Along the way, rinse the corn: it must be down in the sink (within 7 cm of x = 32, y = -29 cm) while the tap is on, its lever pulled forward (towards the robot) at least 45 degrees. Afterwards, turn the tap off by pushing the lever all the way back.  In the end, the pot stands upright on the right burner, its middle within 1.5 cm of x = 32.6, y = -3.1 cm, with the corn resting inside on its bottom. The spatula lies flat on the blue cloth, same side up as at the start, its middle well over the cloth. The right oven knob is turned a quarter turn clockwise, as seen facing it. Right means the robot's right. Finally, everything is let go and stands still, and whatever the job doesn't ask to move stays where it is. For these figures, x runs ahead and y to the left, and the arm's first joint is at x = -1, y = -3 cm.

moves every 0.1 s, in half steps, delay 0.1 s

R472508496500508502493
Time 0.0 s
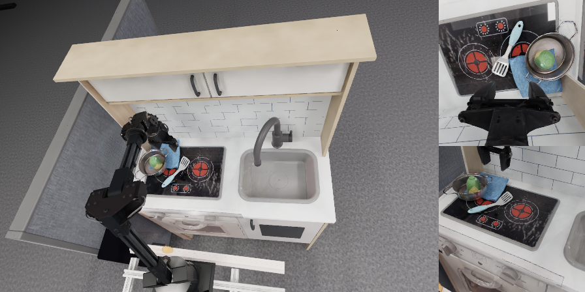C558 R425666350505600503404504527052

R449516492497516504493
R458512494497508504500
R460510496497506504500
R460516496497512504500
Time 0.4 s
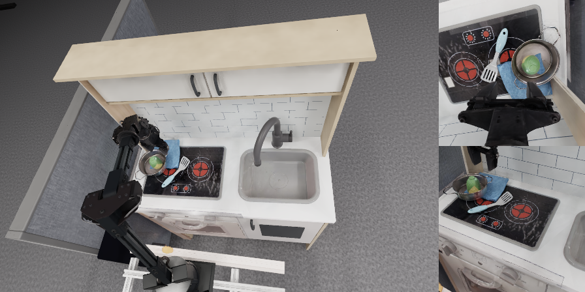C558 R417666349503600503406502533046

R462518496497510504500
R464514496497508504500
R472512498498508502500
R484510500
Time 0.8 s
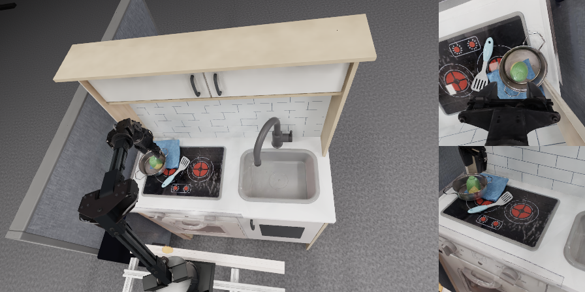C558 R411669348501600502408501540046

R488512502
R492514501500504502500
R494518501
R494518499
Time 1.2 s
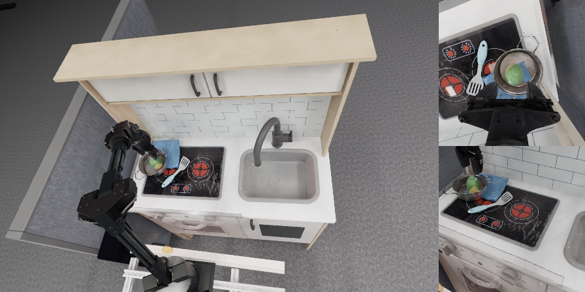C558 R408670348501600502409500541046

R492518499496504499500
R494514499
R498510502
R500506502
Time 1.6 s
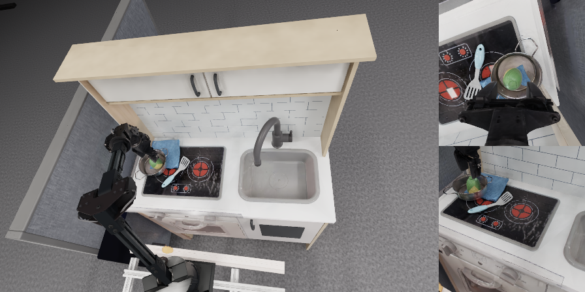C558 R407673347501600501409500542046

R500506502
R500504502
R502504502
R502504502
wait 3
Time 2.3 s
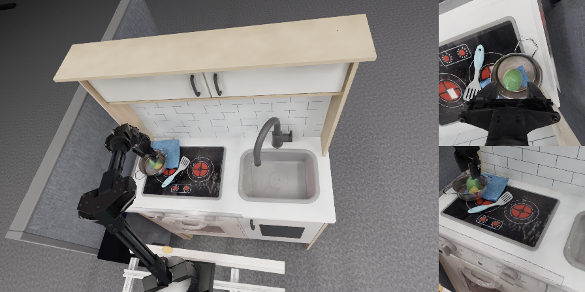C558 R407673347501600501410501543046

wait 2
R500518500
R500532500
R502534500
R503522496
R500516498
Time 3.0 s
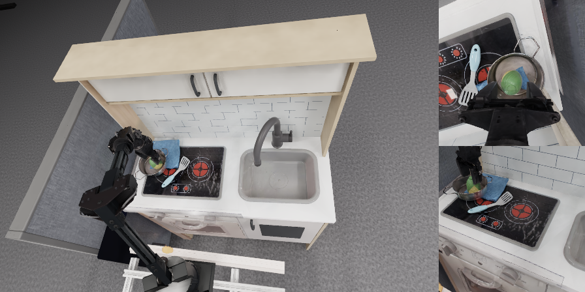C558 R407678347501600501410500543046

R500516500
R502518498
R500518498
R500516498
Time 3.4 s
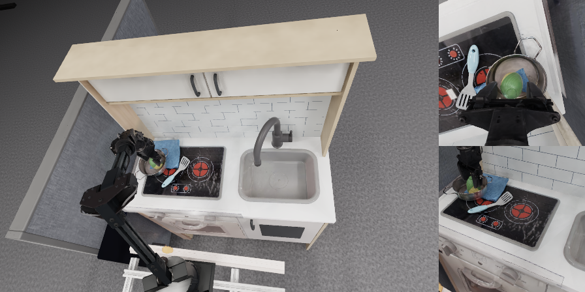C558 R407681348501600501410500543046

R500516498
R500514498
R502508498
R500504500
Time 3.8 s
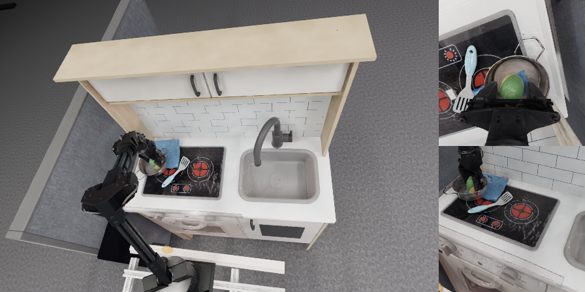C558 R407683347501600501410500543046

hold
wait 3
R500500498500500502494
R500500498500500502494
R502500500500500500488
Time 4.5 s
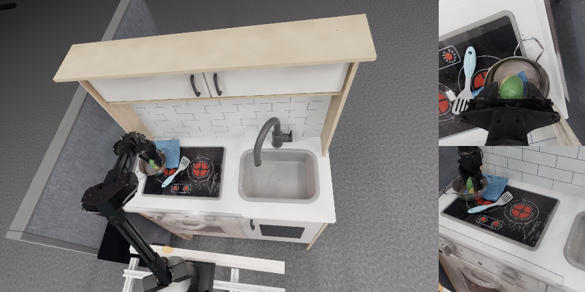C558 R407684347500600501410500544042

R500500502502500500488
R500500500502498500488
R500500500500498500488
R502500500500500500488
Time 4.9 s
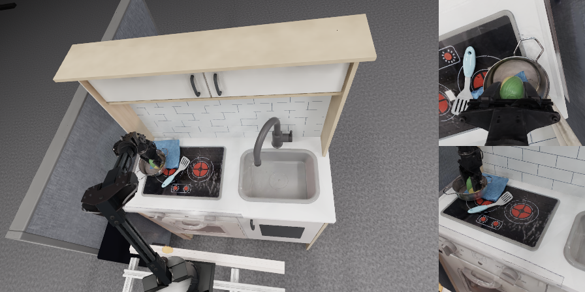C558 R407684347500600501410499544034

R502500498500500500494
R498500498500500500494
R500470500500508500494
R502440500500516500504
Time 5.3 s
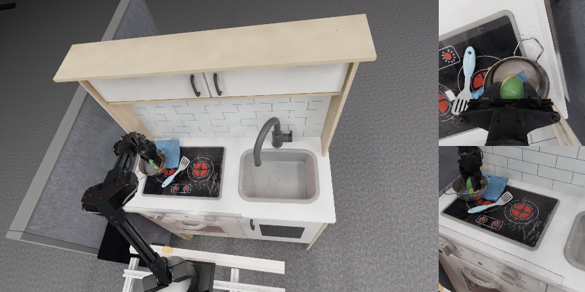C558 R407684347500600501410500544034

R509430497500520500500
R514422500504520501500
R538450490504522501500
R562478481504522501500
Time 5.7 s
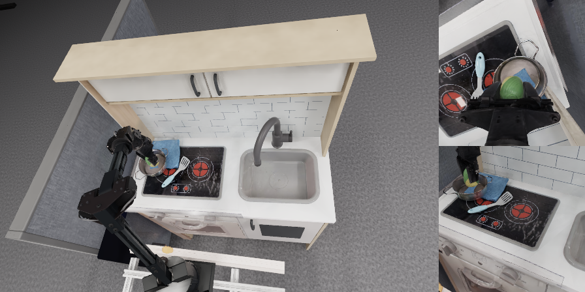C558 R408674345501600498416502554034

R553490482502516500500
R551494486502516500500
R560496481504518501500
R570496476502522500500
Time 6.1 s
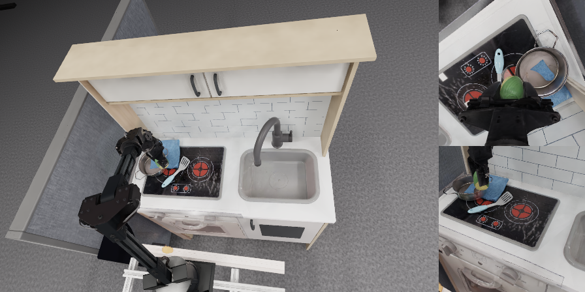C558 R419673341501600498423502563034

R549494485502514500500
R547496487504514501500
R558498481504516501500
R571498474502520500500
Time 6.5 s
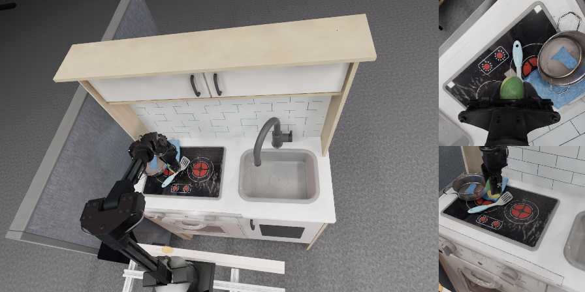C558 R430674337501600498431502572034

R547496485502514500500
R545496487502512500500
R558498481504514499500
R571498474504520499500
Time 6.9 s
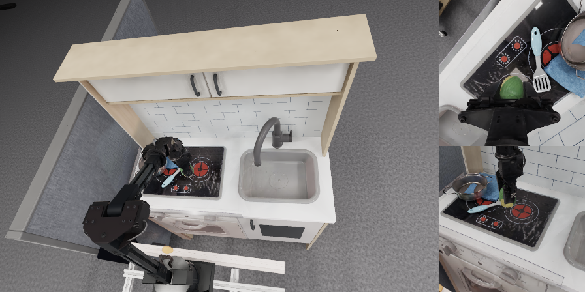C558 R441675333500600498439502579034

R547496485502512500500
R547496485502512500500
R560498479502516498500
R573500473502520498500
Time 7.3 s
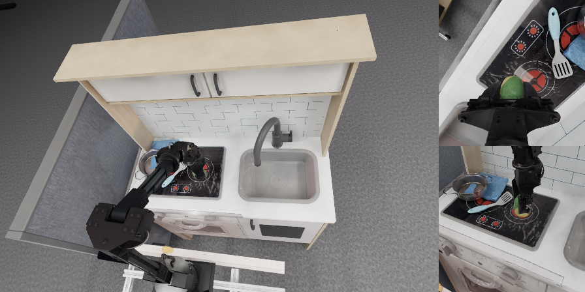C558 R451675329500600498447502585034

R547498483502512500500
R547496485502512500500
R560498479502516498500
R571500472502520498500
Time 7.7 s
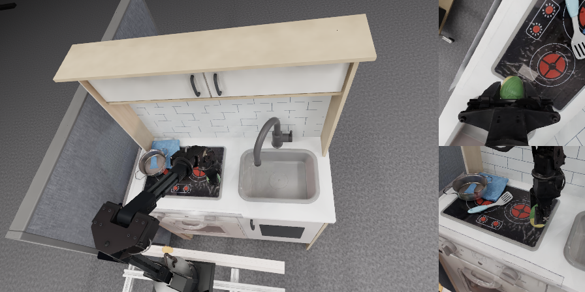C558 R462676325500600498456502590034

R547500483502514498500
R547502485502512498500
R560502481502516500500
R575502475500520500500
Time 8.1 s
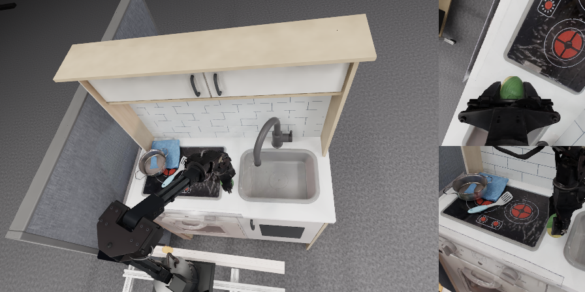C558 R472676321500600500466500594034

R551500484500512500500
R548500491500512500500
R564500490500516498500
R577502486500520500500
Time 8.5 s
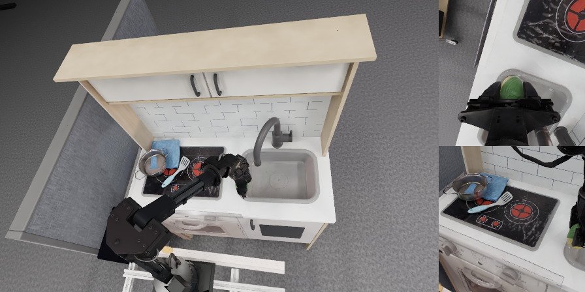C558 R483676318501600501476499597034

R549502487500512502500
R547506497498512502500
R564508506498518500500
R568510506500520500500
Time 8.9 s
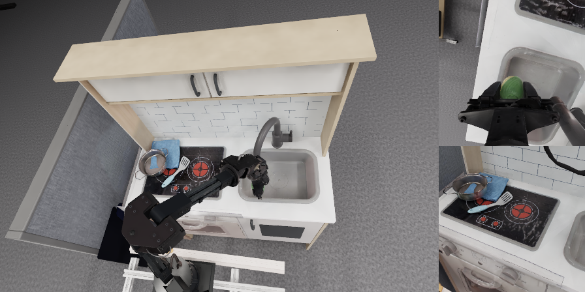C558 R495677318501600501485499599034

R556524517500522502500
R547534534498522502500
R540538541498520502500
R530546539500518502500
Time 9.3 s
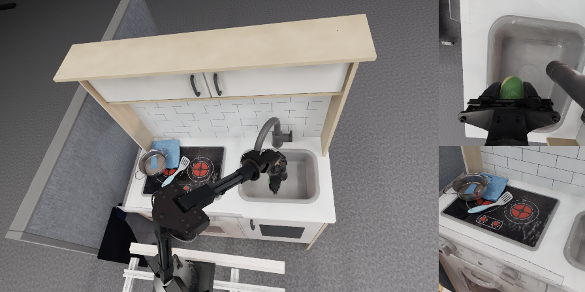C558 R506682322501600501501499600034

R523552536500514502500
R516542525498510502500
R508540515
R504538511
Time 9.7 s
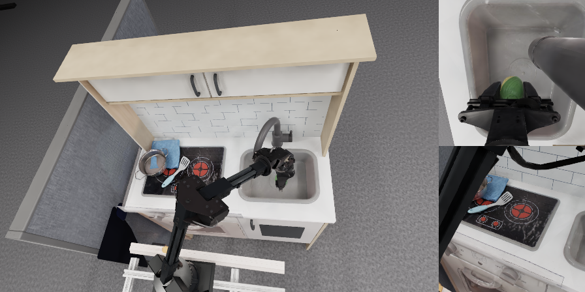C558 R511691327500600500510500600034

R502536510
R501524508
R501516506
R501516506
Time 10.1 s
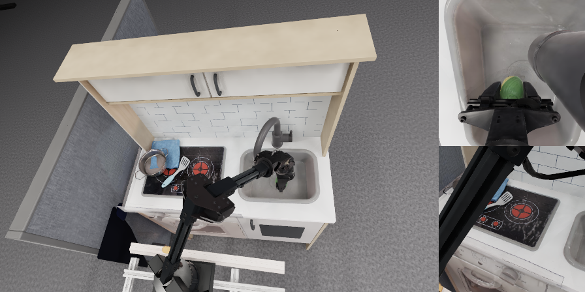C558 R511697327499600499510501599034

R501516506
R501516504
R501514506
R501514506
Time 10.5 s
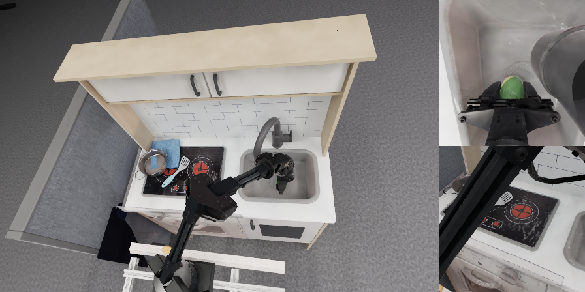C558 R511700327499600499510501599034

R501514506
R501508506
R501504506
R501500506
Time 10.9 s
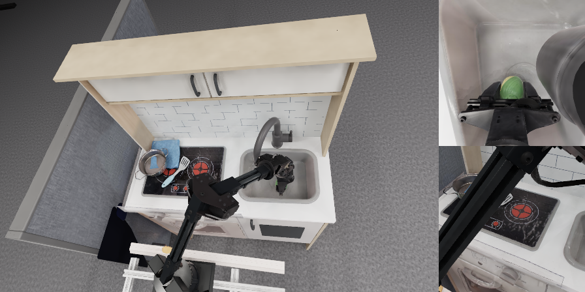C558 R511702327499600499510501599034

R503498509
R501498506
R501500506
R501500504
hold
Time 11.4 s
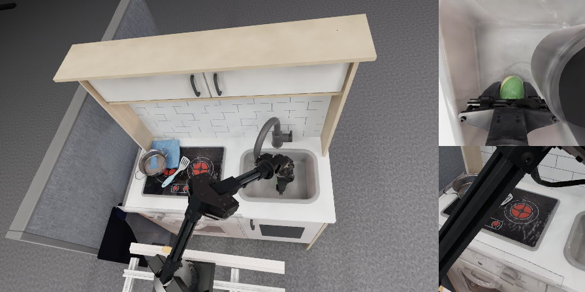C558 R511702328500600499510501599034

hold
hold
R500500500500500500514
R500500500500500500512
R500500500500500500507
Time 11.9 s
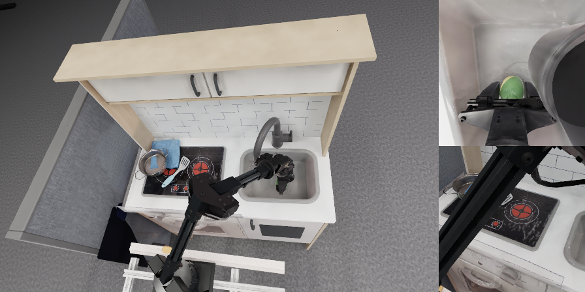C558 R511702328500600500510500599042

hold
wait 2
R500468502
R500436502
R504428511510500500500
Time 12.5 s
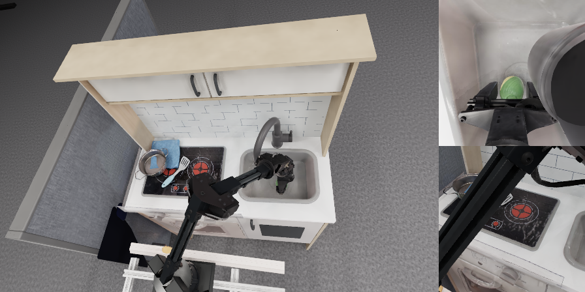C558 R511701328499600499510501599045

R514418526525500494500
R517432533533500495500
R523444536539498496500
R527448535541500494500
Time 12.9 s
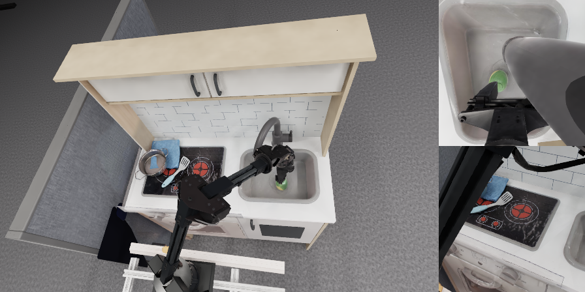C558 R511689335499599516510484598045

R530446531540502492500
R529444533540500492500
R527444535539500494500
R527450533540502492500
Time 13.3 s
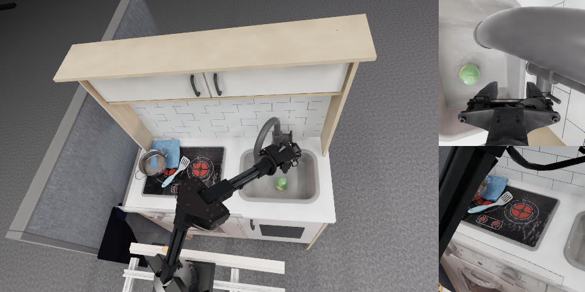C558 R515680343502590544510457590045

R525458534540502492500
R518474527523500495500
R512488516507500497500
R508496511
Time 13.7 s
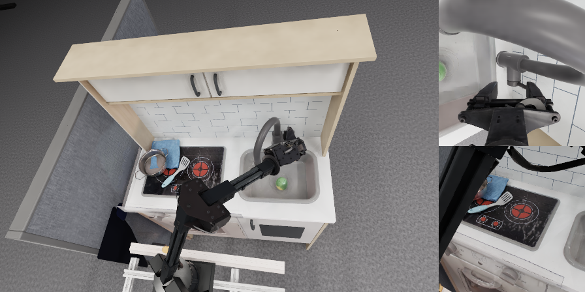C558 R519672351506578562508438578045

R504500511
R502506510
R502504512
R500504512
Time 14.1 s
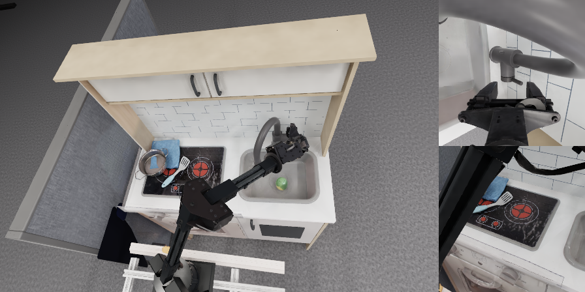C558 R521671353508577564509436576045

R499502506
hold
hold
hold
